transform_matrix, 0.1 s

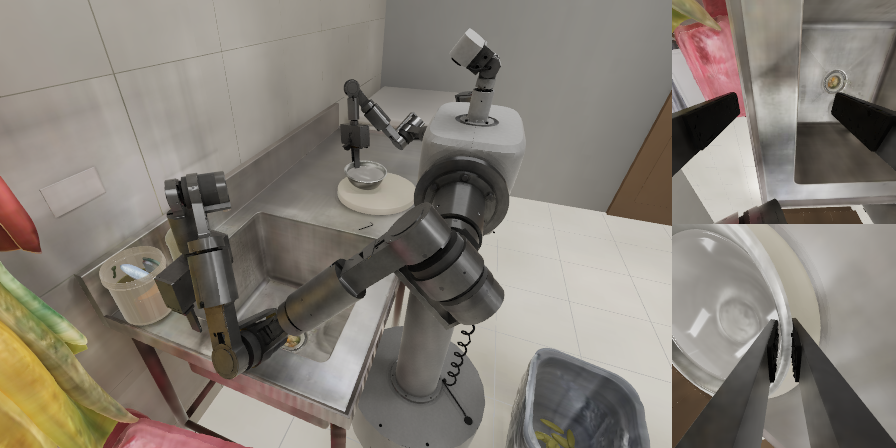R 438 -478 436, -14 16 -98, 75 -62 -21, 9. L 482 417 442, 2 -3 -100, -1 -100 3, 94. Camera 9 804 1052, 31 -76 -56, -93 -38 0
right matrix: 0.642 0.753 -0.141 0.438 0.766 -0.622 0.163 -0.478 0.035 -0.213 -0.977 0.436; gripper: 0.009
left matrix: 1.000 -0.008 0.024 0.482 -0.007 -0.999 -0.031 0.417 0.024 0.031 -0.999 0.442; gripper: 0.094

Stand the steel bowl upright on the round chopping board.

right matrix: 0.643 0.751 -0.147 0.438 0.765 -0.623 0.165 -0.478 0.033 -0.219 -0.975 0.436; gripper: 0.035
left matrix: 1.000 -0.006 0.024 0.482 -0.006 -1.000 -0.031 0.417 0.025 0.030 -0.999 0.442
